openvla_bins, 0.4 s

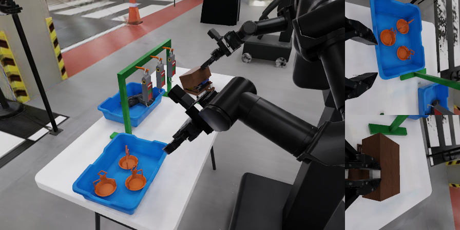R 189 -288 1447, -52 41 75, 60 -45 66, 20. L -6 103 840, -53 50 69, 47 -51 72, 66. Camera 721, 0 -83 -57

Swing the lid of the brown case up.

94 106 143 117 137 116 40 128 128 128 128 128 128 162
